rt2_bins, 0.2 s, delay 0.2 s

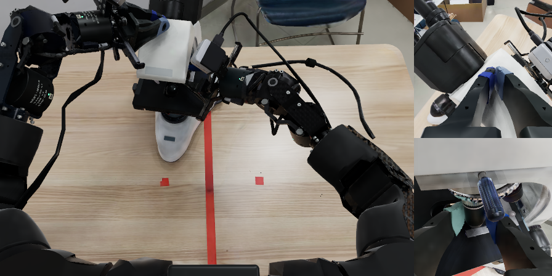R 436 51 218, 50 79 -36, 87 -45 20, 21. L 437 78 350, 45 -82 -35, -88 -48 0, 0. Camera -1 13 801, 45 -1 -89, -1 -100 0

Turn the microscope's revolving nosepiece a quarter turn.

0 128 128 128 128 127 130 162 128 128 128 128 128 128 255
